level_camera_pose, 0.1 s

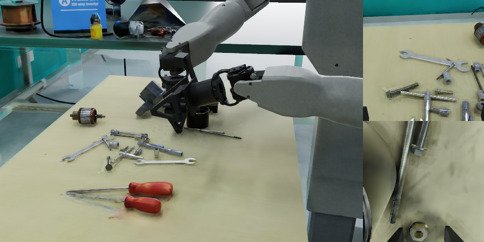R -8 523 1197, 8 100 -1, -13 0 -99, 33. L -48 369 987, -89 35 29, 30 -2 95, 89. Camera 536, 0 39 92, 100 0 0
R498631549508600499487500401033 L488592497411535529530498595089

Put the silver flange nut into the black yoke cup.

R498631549508600499487499401008
